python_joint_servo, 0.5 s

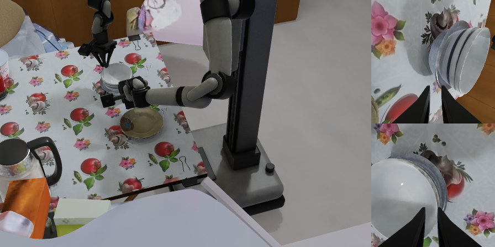R joints -77 34 -101 -80 89 34 -14, 449 -119 95, 3 34 -94, 65 -72 -24, 14. L joints -24 50 -53 -103 114 38 11, 405 31 72, 10 -76 -64, 8 -64 77, 13. Torso joints 603. Base. Camera 635 1497 1511, -20 -64 -74, -95 30 0
right.servo_j([-1.344, 0.591, -1.767, -1.397, 1.551, 0.596, -0.241])
right.gripper.move(0.014)
left.servo_j([-0.425, 0.870, -0.917, -1.802, 1.992, 0.661, 0.200])
left.gripper.move(0.013)
torso.move(0.603)
base.move(0.000, 0.000, 0.000)

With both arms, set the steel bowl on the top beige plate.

right.servo_j([-1.333, 0.690, -1.729, -1.348, 1.656, 0.647, -0.420])
